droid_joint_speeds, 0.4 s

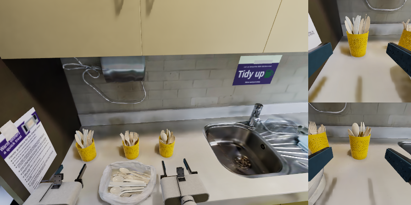R joints -114 116 74 -105 -32 7 3, 496 -95 117, 98 12 -18, 12 -99 -1, 94. L joints -86 -52 165 -114 77 78 -102, 471 361 120, 99 4 -16, 4 -100 -1, 94. Torso joints 305. Base. Head 0 30. Camera 51 -1 699, 87 0 -50, -1 -100 0

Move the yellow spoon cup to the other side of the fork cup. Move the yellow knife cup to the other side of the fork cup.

[0.00, 0.00, 0.00, 0.00, 0.00, 0.00, 0.00, 0.00, 0.00, 0.00, 0.00, 0.00, 0.00, 0.00, 0.00, 0.00, 0.000, 0.049, 0.004, 0.001, 0.00, 0.00]
